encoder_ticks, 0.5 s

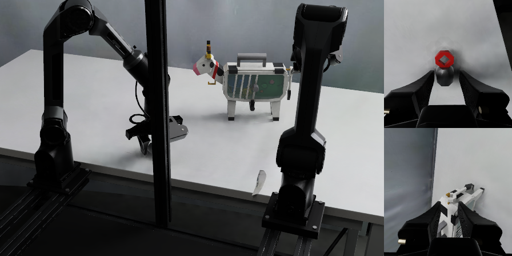R joints 3 99 -67 50 31 30, 453 -238 186, 63 35 -69, -68 -18 -72, 31. L joints -58 99 -42 27 43 47, 169 108 20, 13 19 -97, -76 65 3, 45. Camera -943 -322 740, 84 24 -49, 27 -96 0
2080,3176,1289,2612,2406,2390,31,1386,3178,1571,2351,2536,2580,45

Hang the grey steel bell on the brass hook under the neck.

2077,3167,1290,2599,2416,2403,30,1390,3178,1573,2353,2523,2577,46
